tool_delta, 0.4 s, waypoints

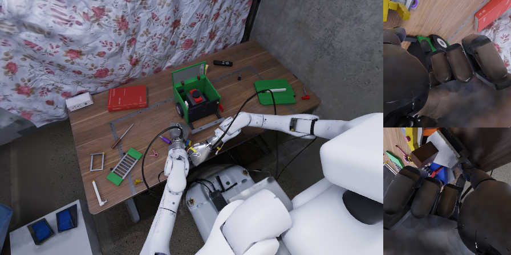R -1 955 344, -38 91 18, 85 27 45, 0, tips -53 -158 224, -56 -164 223, -25 -142 141, -5 -144 132, 11 -151 128. L -46 850 456, -15 95 26, -32 -29 90, 28, tips -70 145 216, -71 184 219, -35 149 126, -22 154 116, -3 163 109. Camera 963, 0 86 51, 100 0 0

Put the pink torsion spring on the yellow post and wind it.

R500502501499500500500t500500500i500500500l500500500 L548491516506493448507t499499500i499502500
